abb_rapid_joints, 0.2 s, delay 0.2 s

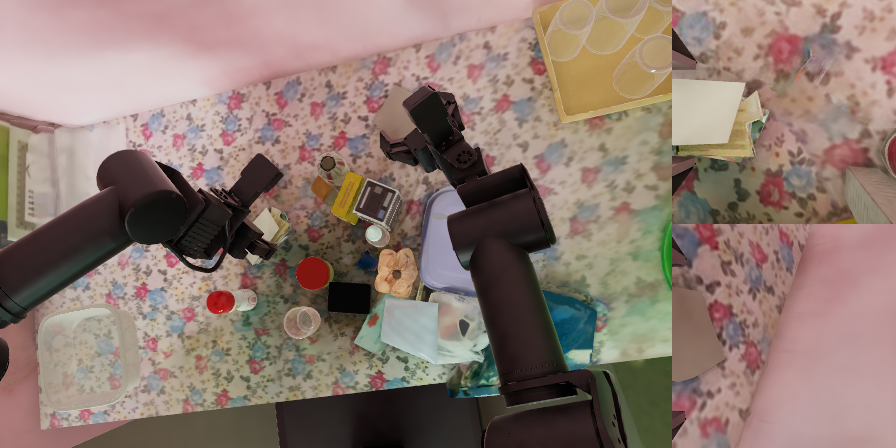R joints -10 -20 12 -69 -9 16 23, 546 -240 54, 74 37 -56, 45 -89 0, 98. L joints -63 15 -95 -68 92 67 24, 387 61 42, -1 0 -100, -75 -66 1, 65. Camera 259 -257 870, 15 20 -97, -14 -97 -22
T_ROB_R: MoveAbsJ [-9.8,-19.8,12.5,-69.3,-9.0,16.2,23.1], vmax, fine, tool0;
T_ROB_R: g_MoveTo 97.8;
T_ROB_L: MoveAbsJ [-62.7,14.6,-95.5,-67.9,92.5,66.8,23.7], vmax, fine, tool0;
T_ROB_L: g_MoveTo 65.0;

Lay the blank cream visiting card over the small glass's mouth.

T_ROB_R: g_MoveTo 97.9;
T_ROB_L: MoveAbsJ [-62.9,14.1,-95.7,-67.1,92.2,67.0,22.8], vmax, fine, tool0;
T_ROB_L: g_MoveTo 44.3;
